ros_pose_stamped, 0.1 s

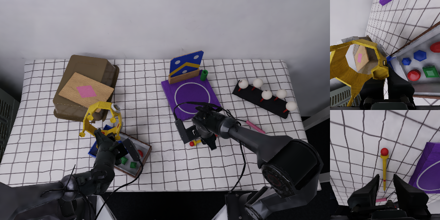R 248 -165 60, 8 -19 -98, 94 35 1, 33. L 229 182 113, 74 9 -67, -59 -40 -70, 5. Camera 0 3 850, 41 -2 -91, -1 -100 1
right_pose: {position: {x: 0.2476, y: -0.1653, z: 0.0598}, orientation: {x: 0.569, y: 0.816, z: -0.055, w: 0.090}}
right_gripper: {position: 0.0328}
left_pose: {position: {x: 0.2287, y: 0.1821, z: 0.1133}, orientation: {x: -0.773, y: 0.486, z: -0.318, w: 0.255}}
left_gripper: {position: 0.0049}

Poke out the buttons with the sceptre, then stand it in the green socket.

right_pose: {position: {x: 0.2436, y: -0.1685, z: 0.0573}, orientation: {x: 0.573, y: 0.813, z: -0.064, w: 0.085}}
right_gripper: {position: 0.0327}
left_pose: {position: {x: 0.2286, y: 0.1819, z: 0.1132}, orientation: {x: -0.773, y: 0.485, z: -0.319, w: 0.255}}
left_gripper: {position: 0.0000}
